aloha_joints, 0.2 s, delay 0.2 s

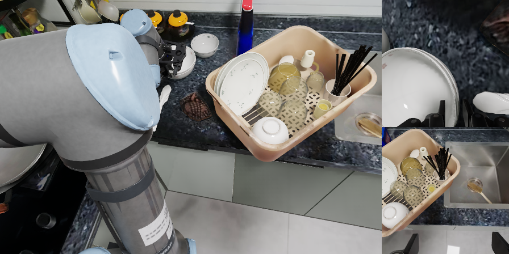R joints -71 -52 -112 -77 82 15, 369 -307 428, 50 2 -87, 3 -100 0, 88. L joints -72 -114 -109 -28 83 111, 662 294 78, 35 -1 -94, -93 7 -35, 25. Camera 52 -4 761, 49 21 -85, 21 -97 -12
[-1.248, -1.984, -1.899, -0.492, 1.452, 1.936, 0.28, -1.240, -0.912, -1.954, -1.348, 1.426, 0.255, 1.00]

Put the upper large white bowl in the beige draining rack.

[-1.248, -1.986, -1.897, -0.491, 1.452, 1.936, 0.00, -1.240, -0.912, -1.954, -1.348, 1.426, 0.255, 1.00]
